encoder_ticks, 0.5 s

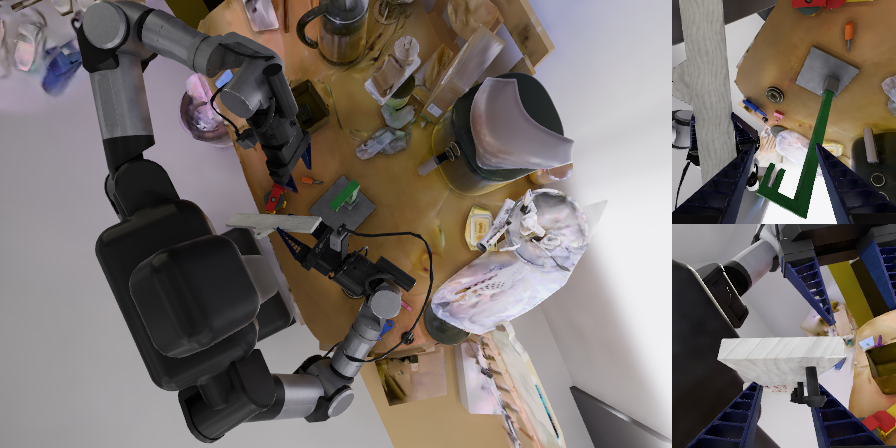R joints -32 -30 22 -100 -125 84 -132, 213 48 324, -45 89 7, 74 41 -54, 46. L joints -72 94 -47 -124 126 66 -93, 289 124 336, -3 -51 -86, 73 58 -37, 68. Camera 281 -58 1347, 3 5 -100, 90 -44 1
1689,1710,2295,906,622,3000,549,46,1233,3115,1511,633,3480,2799,988,68

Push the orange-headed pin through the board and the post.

1689,1710,2295,906,622,3000,549,0,1289,3148,1453,558,3323,2704,918,69
